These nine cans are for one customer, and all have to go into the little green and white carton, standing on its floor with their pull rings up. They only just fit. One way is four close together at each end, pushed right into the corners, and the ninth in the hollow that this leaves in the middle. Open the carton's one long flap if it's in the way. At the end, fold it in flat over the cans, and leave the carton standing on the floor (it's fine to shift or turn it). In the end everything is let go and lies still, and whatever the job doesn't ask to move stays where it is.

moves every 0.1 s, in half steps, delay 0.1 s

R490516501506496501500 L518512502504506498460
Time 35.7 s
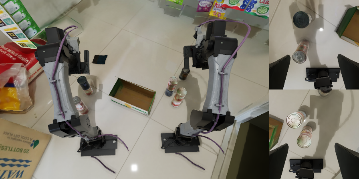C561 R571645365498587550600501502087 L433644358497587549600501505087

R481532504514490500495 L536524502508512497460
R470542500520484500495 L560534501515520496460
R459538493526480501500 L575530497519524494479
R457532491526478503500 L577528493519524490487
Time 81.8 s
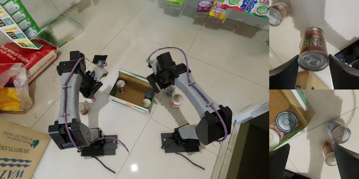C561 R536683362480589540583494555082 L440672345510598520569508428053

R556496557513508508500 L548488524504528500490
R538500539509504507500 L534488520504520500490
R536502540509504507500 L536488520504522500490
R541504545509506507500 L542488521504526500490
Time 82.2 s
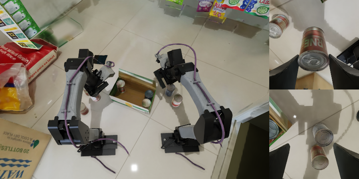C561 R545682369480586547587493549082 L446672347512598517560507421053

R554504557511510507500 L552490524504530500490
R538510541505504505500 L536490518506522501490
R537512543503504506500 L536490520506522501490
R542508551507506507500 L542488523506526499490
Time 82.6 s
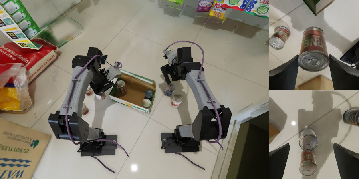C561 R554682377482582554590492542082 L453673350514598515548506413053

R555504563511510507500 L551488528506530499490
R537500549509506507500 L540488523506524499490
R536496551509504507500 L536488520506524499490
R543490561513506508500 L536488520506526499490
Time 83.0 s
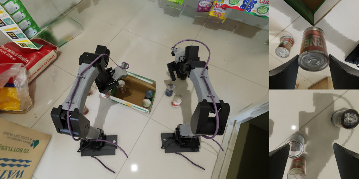C561 R563684383484580558593493535082 L460673353515598512536506407053

R556488573515510508500 L542490523504530498490
R540488557513506508500 L532490518504522496490
R537488559517510508500 L532492516504530496490
R541488561523516511500 L533490512504536496490
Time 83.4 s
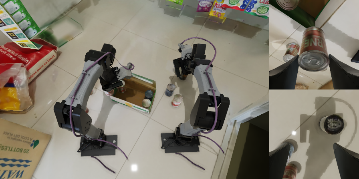C561 R572684391487575565596493528082 L464673356515598510525506403053

R536494551517516510500 L533490512502534496490
R528512536507512511500 L533496512503526494490
R520526533501506510500 L535498510503518494490
R520528533501504510500 L535498508501514494490
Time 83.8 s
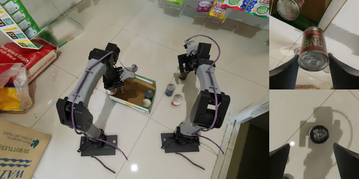C561 R578683398491569572598492520082 L468674357516598508511506401053

R517524528501502508500 L535498510503510494490
R513514528503502506500 L531496512505508495490
R509510523503500506500 L525494509505506495490
R506514521501500506500 L519496508503506494490
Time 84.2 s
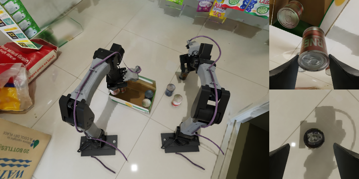C561 R581686400491569572598493519082 L472675358516598507507506400053

R504516519501500506500 L517500510503506494490
R502518516503502506500 L519502510505506495490
R502522514503502506500 L519504506503508494490
R499526508499502506500 L516504500501508494490
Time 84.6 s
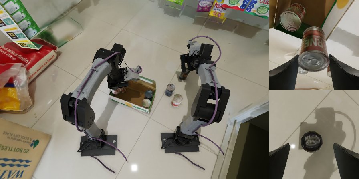C561 R582687402491567574598493518082 L473676360517598508506507400053

R497524506497502508500 L512504497500506496490
R497520506497502506500 L510504497500506496490
R497518506497502506500 L511504495498504496490
R497518506497500506500 L509504495
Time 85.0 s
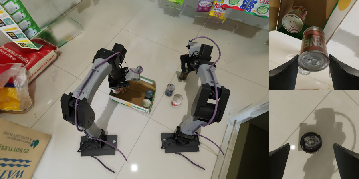C561 R582688402491567574598493518082 L474676360517598509505508400053

R497516506497500506500 L509504495
R497516506497500506500 L509504495
R497516506497500506500 L509504495
R497516506497500506500 L509504495
R497516506497500506500 L507504495
R497512506 L505504495
R500504504 L502502496
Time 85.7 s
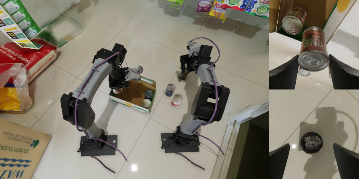C561 R582691402490568573598495518082 L475677360519598508504507400053

hold
R500498504
R500498504
R500498504
R500498504
R500498504
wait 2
R500496502
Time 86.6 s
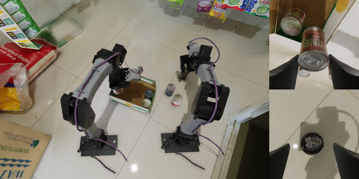C561 R582691402490568573598496518082 L475677360519598507503507400053

R500496502
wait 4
R502516502496500502500 L502514502496500502490
R502534500492500503500 L504530504489500505490
R502550500487500505500 L503550506481500508490
R502554498485502504500 L503566508475500511490
R502548498488502503500 L499574506481500508490
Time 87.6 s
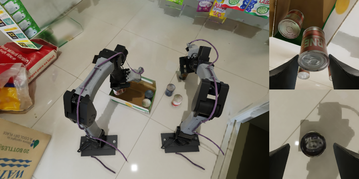C561 R582697402488572569598499518082 L475681360517599502503501400053

R502540498490500503500 L494572503492500503490
R504522498 L492548499
R504510500 L491540495498500502490
L490536499502498500490
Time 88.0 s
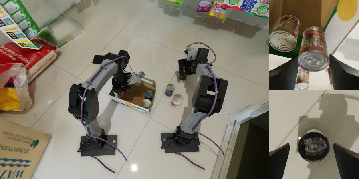C561 R582703402487575565598502518082 L476693361515599497502497400053

L488536499502498498490
L486524496
L486514500504498498490
L486508502
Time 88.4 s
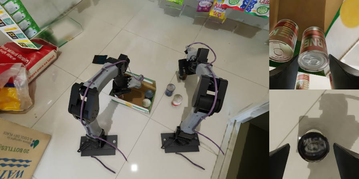C561 R582703402487575565598502518082 L475699361515599497502497400053

L484506502
R502496502 L485502504504498498490
R500496502 L483502506
R500496502 L481500506
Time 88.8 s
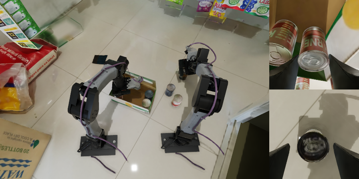C561 R582704402487575565598502517082 L474702361515599498501498400053

R500496502 L481498506
R500496502 L483496504
R500496502 L486496502
R500496502 L486496502
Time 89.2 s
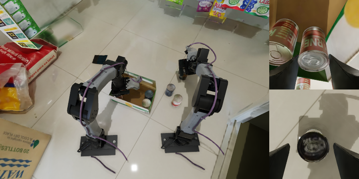C561 R582704402487575565598502517082 L473702361517599498501498400053

L488496503
L488496503
L488496503
L488496503
L488496503
L488496503
L492496501
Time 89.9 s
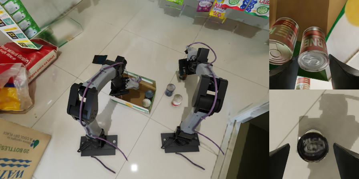C561 R582703402487575565598502517082 L472702361517599499502498400053

L494496501
L494496501
L494496501
L494496501
L494496501
L494496501
L496498504
L496498504
L496498504
L496498502
L496498504
L496498504
L496498504
L496498504
L496498504
R502500500500502500460 L496498502502498502514
R500500500500502500460 L498498502502498500505
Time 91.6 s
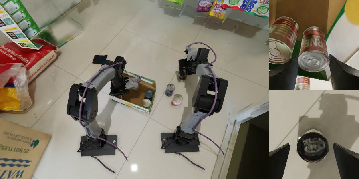C561 R582703402487575565598501518064 L472702361517599499502499400055

R502500500500502500475
R500500498500500500488 L498504498
R500500498500500500488 L500508498
R500500500500502500487 L500508496
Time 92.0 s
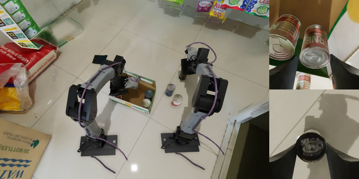C561 R582703402487575565598501518053 L472701362517599501502501400058

L500508496
R502476500506502499490 L502488498504500498500
R502450502513502495490 L502468500513500495500
R502404502512500497490 L502442500519498492500
R502358502512500497490 L506428499521498490500
R506320515519500496490 L496428500513496491500
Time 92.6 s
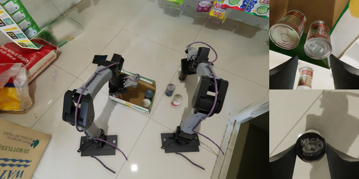C561 R582698399486578561598503517053 L471692363520597513503513401057

R505352523523500495490 L498454502505496495500
R504360515519500494490 L493452511501494492500
R482390496510498499490 L491468509501490490526
R467396492510498499490 L488476513506484487526
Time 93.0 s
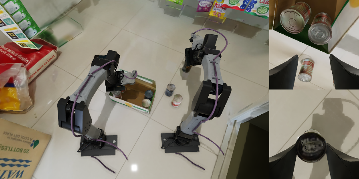C561 R582678402488574566598501518053 L467685362520597516507515401063

R459402489512498499490 L493488509506482483514
R436422480510498499490 L491494509506480481500
R422440477512500499490 L486504502503478478500
R417458470510502501490 L482512500499478478500
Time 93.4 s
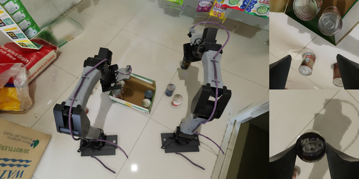C561 R575668400486574566598500521053 L462681365522594526519522404083

R439478471506506503490 L494512497496484481500
R443492469502508502490 L494512499498486480500
R439500467500508502490 L490512503501484478500
R426498463502506502490 L479510504503480478500
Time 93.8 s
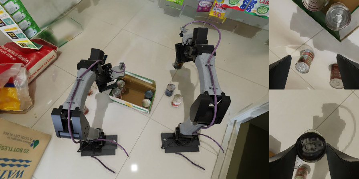C561 R563665396484573567597500524053 L456681366524592532532524408083

R443492469504506502490 L492510501500486480500
R445488471506508503490 L494512501500486480500
R441492469504508502490 L490512503501484478500
R428496463502508504490 L481512506503482476500
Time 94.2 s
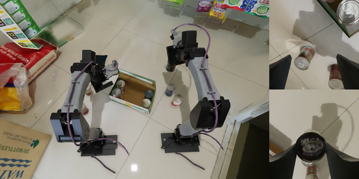C561 R550665391482573566597500526053 L448681367524589539545526414083

R445496471504508504490 L492510503501486478500
R449496472504510502490 L494510503501488478500
R445496469504510502490 L491510507503486476500
R432496466504508502490 L483510508505482476500
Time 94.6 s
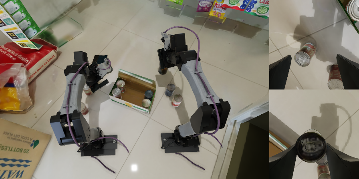C561 R538665387480573565596501528053 L442681368525586546555526421083

R451494472504510502490 L493510505503488478500
R453494472504512502490 L495510505503488476500
R449496472504512502490 L491510509503486476500
R434496466504510504490 L485510508505482474500
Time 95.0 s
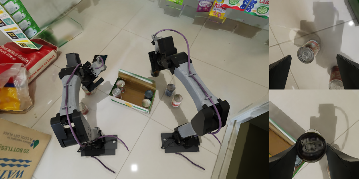C561 R526664382478573565595502530053 L436681370524582552565526429083

R453496472504510504490 L497510508503488478500
R455496475504512502490 L502512504503488476500
R448496476504512502490 L503510506505486476500
R433496472502510502490 L497512506505482474500
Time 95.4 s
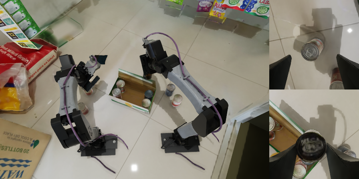C561 R517664378477572565595503531053 L431681371523579557573525436083

R450496482502510502490 L505510505503488476500
R447496488504510502490 L507512505503486476500
R441494487505510505490 L509514507505486474500
R430496482505508505490 L505514505505482474500
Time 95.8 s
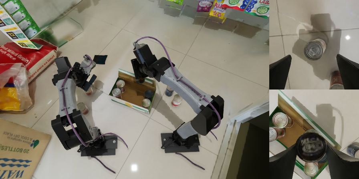C561 R506665373476573564594503533053 L427682371521575563580524445083

R445496488504510504490 L510514503503486476500
R458508495505512505490 L505520505503490478500
R470516498505512505490 L501526506500494480500
R472522499506512503490 L499530506500496482500
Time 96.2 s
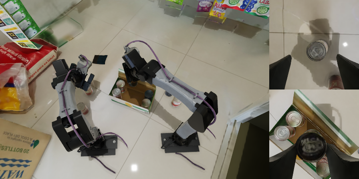C561 R496667369474573564594505534053 L424683372518571568587521455083

R480532496504510500490 L501532508498500482500
R486538496500510498490 L505534507498500484500
R492536497500510496490 L509536507496502483500
R496526500502510496490 L515530506496504483500
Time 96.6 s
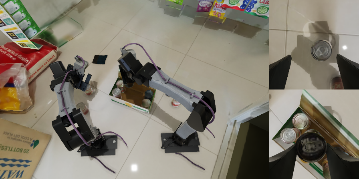C561 R491669368473572564594506533053 L421684372516569570589521459083

R500526502502508498490 L517532506496504483500
R504528502502508498490 L517534506498502484500
R506532503502508498490 L518538504496502483500
R506532501502508498490 L518540502496500483500
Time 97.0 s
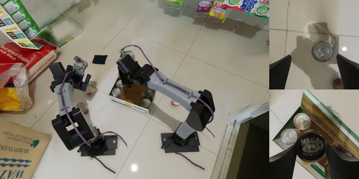C561 R490672368473571565594506533053 L420686373516568571590520461083

R506528501502508498490 L518536504496502483500
R506520501502508498490 L520532502496502483500
R506514501502508498490 L520526504496504485500
R506510503502506498490 L522524503496504485500
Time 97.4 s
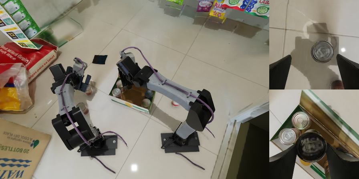C561 R490674368473572564594506533053 L420688373516568572591519463083

R504510502502506498490 L522524505495506487500
R504510502502506498490 L522524505495506487500
R504510502502506498490 L520522504495506487500
R504510502502506498490 L520522504495506487500
R504510502502506498490 L520522504495506487500
R504512500502506498490 L520522504495506487500
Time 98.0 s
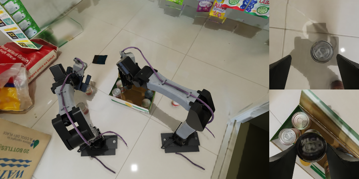C561 R490674368474571565595506532053 L420688373516568572591519463083

R504510500 L520522504495506487500
R504506500 L518518504497504490500
L514510502499504494500
L510504501
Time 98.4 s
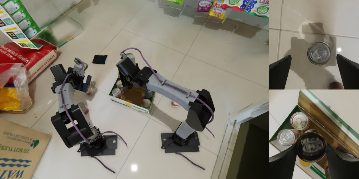C561 R491675368475571566595505531053 L421690373519568570591514461083

L510502501
L508504501
L508504501
L508504501
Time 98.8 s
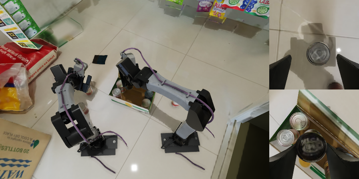C561 R491675368476571566595505530053 L421690373520568570591514461083

L506504501
L506504501
L506504501
L508504501
L508504501
L506504501
L504504500
L504504500
L504502500
L504502500
L504502500
R498518500496500496490 L502522500495500495500
R496536502495500491490 L500540500489500493500
R494556503491500487490 L500556498483500490500
R496566504488500484490 L502558496481500490500
R498570502491500489490 L502550496485500490500
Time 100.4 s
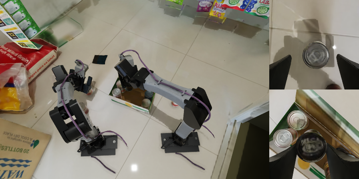C561 R490681368479574564595501530053 L422697373523572566591507460083

R500570502495500493490 L502540496487500492500
R504566498498502500490 L502524498493500495500
R506560499500502500490 L500510500
R506552497500502502490
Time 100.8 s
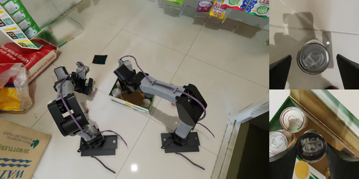C561 R489694369481576562595500530053 L422703372526575560592500460083

R504542502
R504534504500500500490
R503524506
R505514511
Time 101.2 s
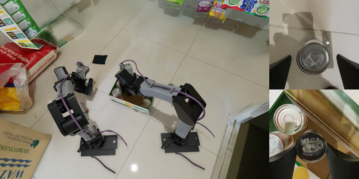C561 R489699369480575563596501530053 L422703372526575560592500460083

R502508516
R500506520
R495502522
R495496528
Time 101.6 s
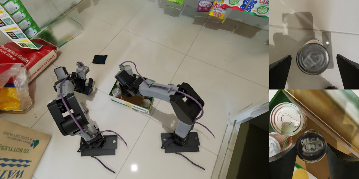C561 R489702369480576562596500530053 L422704372526575560592500460083

R495492530
R497492526
R498492520
R498492518
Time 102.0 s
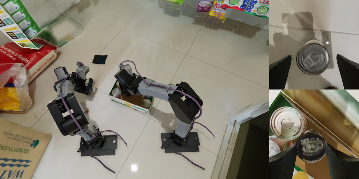C561 R488702370481575563596500529053 L422704372527575560592500460083

R498492518
R498492518
R498492518
R498492518
R498492514
R499494506
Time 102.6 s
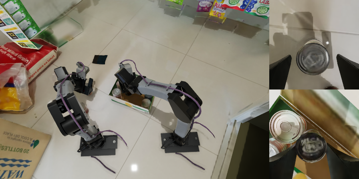C561 R488702372481576563596500529053 L422704372527575560592500460083

R498494504
R498494502
R498494502
R498494502
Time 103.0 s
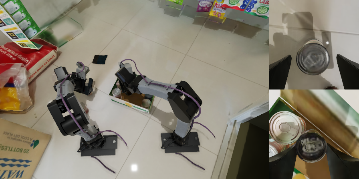C561 R488702373480576562595500530053 L422703372526575560592500460083

R498494502
R498494502
R498494502
R498494502
R498494502
R498494500
R498494500
R498496500
R498496500
R498496500
R498496500
R498496500
R498496500502502502514 L500500500500500500460
R498496500502502502505 L500500500500500500460
L500500500500500500475
L500500500500500500488
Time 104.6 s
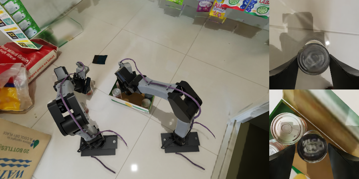C561 R488701373479575562595501530057 L422703372526575560592500460053

R504502498 L500500500500500500488
R504502498 L500500500500500500488
R504502498
R502482498504502502500 L500474502507500505490
R502462498507502507500 L500450504515500510490
R502434500511502511500 L518416504515506508490
R502410500514502516500 L538386506515510508490
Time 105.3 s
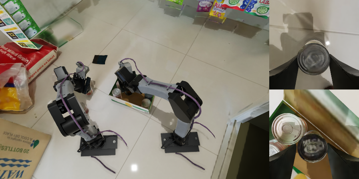C561 R488699373479574563595502530057 L422702372526575561592500460053

R512406499511500511525 L557392515515516508490
R527414497507500505525 L572410519515520508490
R535426496504500500515 L579432511510520503490
R530448498 L558450505506512503490
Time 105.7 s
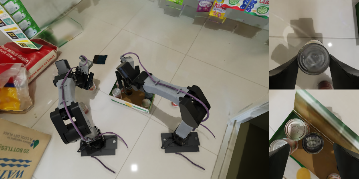C561 R490684373475569568595506529082 L434688373532573560586503450053

R547468497 L556448507508510503490
R565486496502498496500 L562442505510512503490
R586498490503498494500 L576434507510516503490
R571512482499496492500 L558442507510510503490
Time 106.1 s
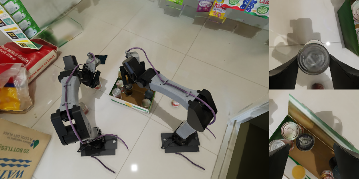C561 R498677375476566571596506527083 L444683373538574556581502442053

R569520482497494492500 L560444505510510503490
R573524482497492492500 L564448500508510503490
R585524482497494492500 L579444497508514501490
R562518483499492494500 L561448499510510501490
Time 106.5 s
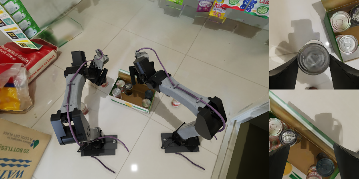C561 R509677374478565572597504526083 L454679374542573553577502436053

R558518483499490494500 L561454495510510501490
R567524482497490494500 L568460490510510501490
R579528481495492493500 L582460485508514501490
R559524481497490494500 L562460487510510501490
